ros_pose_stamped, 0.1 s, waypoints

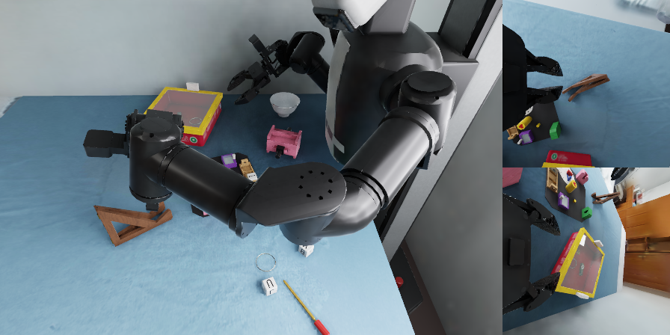R 384 -328 114, 80 23 -56, 30 -95 3, 92. L 546 206 143, 27 -10 -96, 7 -99 13, 24. Camera 315 703 724, -1 -73 -68, -100 1 0
right_pose: {position: {x: 0.3844, y: -0.3278, z: 0.1139}, orientation: {x: -0.871, y: -0.139, z: -0.467, w: 0.058}}
right_gripper: {position: 0.0924}
left_pose: {position: {x: 0.5464, y: 0.2055, z: 0.1435}, orientation: {x: 0.989, y: 0.044, z: 0.132, w: 0.058}}
left_gripper: {position: 0.0238}

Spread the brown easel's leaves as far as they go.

left_pose: {position: {x: 0.5481, y: 0.2013, z: 0.1368}, orientation: {x: 0.989, y: 0.060, z: 0.125, w: 0.049}}
left_gripper: {position: 0.0224}
